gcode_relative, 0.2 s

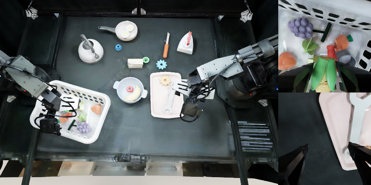R -67 -217 70, 0 -2 -100, 28 96 -1, 62. L -132 275 78, -2 -2 -100, 2 100 -2, 41. Camera -318 -13 784, 35 0 -94, 2 -100 0

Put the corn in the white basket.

T1 G91 G1 X0.0 Y0.0 Z0.0 A0.0 B0.0 C0.0 S63.0
T2 G91 G1 X-0.4 Y-0.6 Z-5.9 A0.0 B0.0 C0.0 S0.0
